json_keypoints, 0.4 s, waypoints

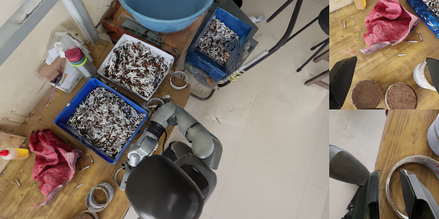R 116 118 39, -32 63 -71, 89 46 1, 21. L 214 365 205, 71 -34 -62, -39 -92 5, 82. Camera 92 -36 794, 16 -20 -97, -75 -66 1
{"right": {"points": [155.0, 42.5, 123.4, 98.1, 108.6, 38.4, 134.3, 127.6, 38.8]}, "left": {"points": [129.1, 404.9, 278.8, 194.4, 318.0, 207.0, 234.5, 411.3, 202.4]}}

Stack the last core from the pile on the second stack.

{"right": {"points": [156.8, 38.3, 146.4, 97.8, 104.1, 62.5, 135.2, 123.5, 62.0]}, "left": {"points": [129.1, 404.7, 278.8, 194.4, 317.7, 207.0, 234.6, 411.1, 202.5]}}
